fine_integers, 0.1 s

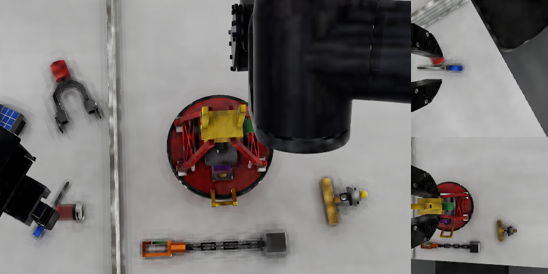R 448 -83 284, 1 1 -100, -100 3 -1, 25. L 365 257 88, -4 3 -100, 54 84 1, 33. Camera 203 11 1071, 25 -2 -97, -8 -100 0
44848,-8320,28438,-21828,22416,-37,2463,36461,25684,8773,-8645,-29728,-294,3319

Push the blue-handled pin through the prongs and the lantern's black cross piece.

44825,-8324,28424,-21828,22423,-47,2483,36346,25742,8620,-8645,-29728,-294,3384
